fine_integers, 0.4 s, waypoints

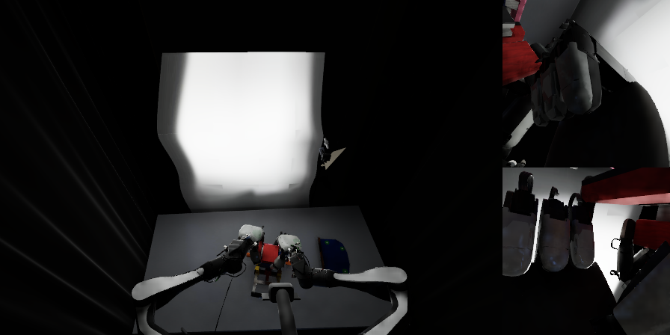R 429 -58 139, 17 68 -71, -98 22 -2, 82, tips 25 131 76, 30 22 84, 25 75 10, 40 75 -2, 55 74 -17. L 430 16 187, -17 -71 -68, 98 -21 -2, 74, tips 30 -125 72, 32 -24 77, 16 -73 11, 31 -72 -3, 44 -72 -18. Camera -56 55 1193, 70 -2 -71, -4 -100 -2
42877,-5840,13895,-15405,19103,6132,8190,2497,13122,7581,3031,2177,8426,2484,7483,990,4012,7472,-165,5509,7421,-1750,43017,1568,18652,19436,15828,-8651,7391,3027,-12476,7234,3247,-2420,7701,1622,-7273,1093,3053,-7240,-349,4394,-7191,-1776

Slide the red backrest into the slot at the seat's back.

42877,-5840,13895,-15660,18912,6507,3814,2494,13130,7580,3028,2157,8427,2483,7483,989,4011,7472,-165,5509,7421,-1750,43216,1560,18652,19285,15866,-8415,3041,3023,-12485,7233,3244,-2405,7703,1621,-7273,1092,3048,-7240,-354,4395,-7191,-1775
